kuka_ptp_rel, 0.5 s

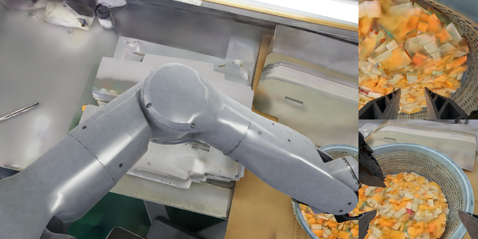R joints 5 49 -33 -119 51 6 34, 251 -401 155, 75 31 -58, 37 -93 -1, 82. L joints 11 -108 19 -70 50 -32 -43, 335 -290 77, 22 -35 -91, 78 63 -5, 24. Camera 101 7 824, 32 14 -94, 40 -92 0

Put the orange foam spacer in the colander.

L: PTP_REL {A1 -8.88, A2 16.22, A3 -2.55, A4 -24.49, A5 4.03, A6 2.04, A7 -1.74}
L: GRIP(25.2)
